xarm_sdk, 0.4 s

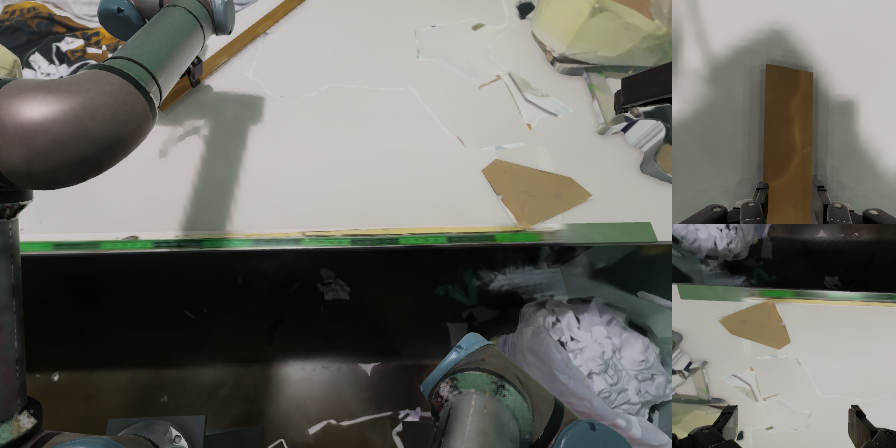R 371 -352 436, 49 0 -87, -2 100 -2, 88. L 828 333 17, -1 0 -100, 66 75 0, 39. Camera 76 10 778, 42 -3 -91, -3 -100 1
right.set_servo_cartesian([371.5, -352.3, 436.4, -179.0, 29.0, -178.5])
right.set_gripper_position(850)
left.set_servo_cartesian([828.4, 333.4, 17.4, -179.8, -0.5, 138.9])
left.set_gripper_position(375)

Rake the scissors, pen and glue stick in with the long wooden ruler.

left.set_servo_cartesian([860.8, 326.6, 17.4, -179.8, -0.5, 133.7])
left.set_gripper_position(0)
